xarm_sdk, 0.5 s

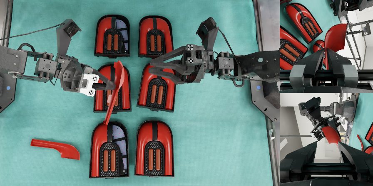R 4 -51 236, 1 100 2, -1 2 -100, 46. L -32 55 200, -6 -86 -51, -44 -44 78, 4. Camera -192 -10 791, 23 -1 -97, 1 -100 1
right.set_servo_cartesian([4.2, -50.7, 236.0, -89.1, 0.7, -0.4])
right.set_gripper_position(595)
left.set_servo_cartesian([-32.5, 55.1, 200.3, 123.2, -20.7, -17.2])
left.set_gripper_position(56)

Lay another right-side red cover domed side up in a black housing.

right.set_servo_cartesian([-2.1, -55.3, 219.6, -89.2, 0.3, 0.9])
right.set_gripper_position(597)
left.set_servo_cartesian([21.4, 10.4, 211.4, 100.4, -2.3, -2.6])
left.set_gripper_position(0)
